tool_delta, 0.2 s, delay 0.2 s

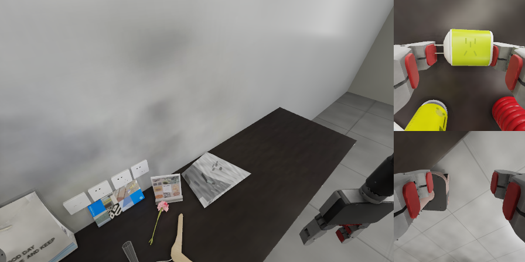R 421 668 270, 0 100 3, 100 0 2, 106. L -449 913 98, 24 97 -1, -3 0 -100, 80. Base. Camera 936, 0 62 79, 100 0 0

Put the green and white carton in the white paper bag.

R500500500500500500500 L503501488500500501499 B500500500
